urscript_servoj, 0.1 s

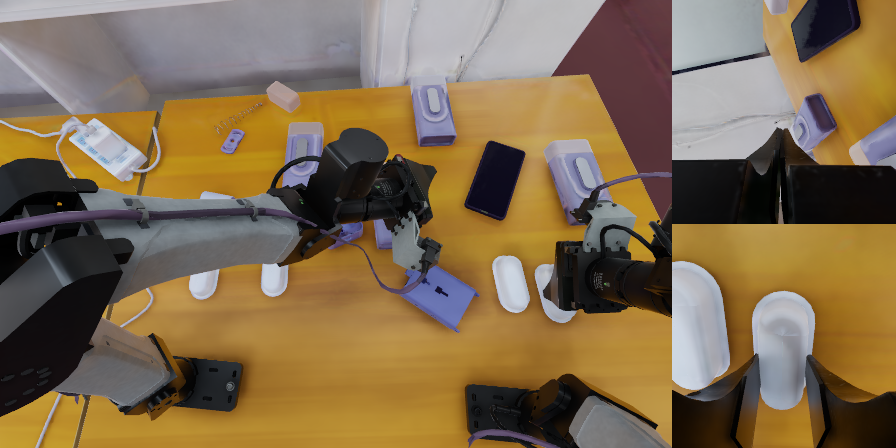R joints -25 68 29 -32 -13 -29, 188 -338 24, 38 7 -92, 12 -99 -3, 35. L joints -45 103 51 29 21 98, 333 -105 131, 34 -86 -38, -16 34 -93, 0. Camera 54 -1 569, 39 8 -92, 8 -100 -5
servoj([-0.4411, 1.1794, 0.5044, -0.5666, -0.2286, -0.5136]) # right
rq_move(153) # right
servoj([-0.7911, 1.7981, 0.8855, 0.5008, 0.3710, 1.7061]) # left
rq_move(255) # left

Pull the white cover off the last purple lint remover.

servoj([-0.4365, 1.1776, 0.5018, -0.5347, -0.2093, -0.4965]) # right
rq_move(202) # right
servoj([-0.7900, 1.7982, 0.8837, 0.5340, 0.3724, 1.7045]) # left
